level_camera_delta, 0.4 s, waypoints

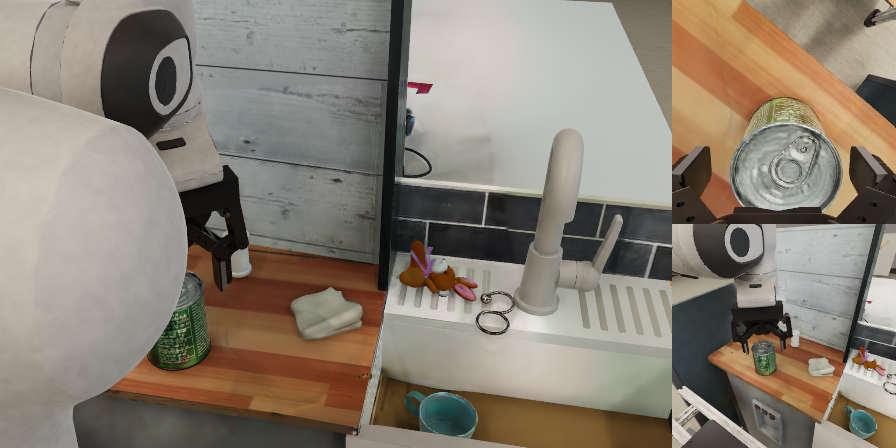R -155 429 544, -1 100 0, -88 -1 -47, 85. Camera 639, 0 54 84, 100 0 0

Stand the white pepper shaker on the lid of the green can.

R522463572513511504485
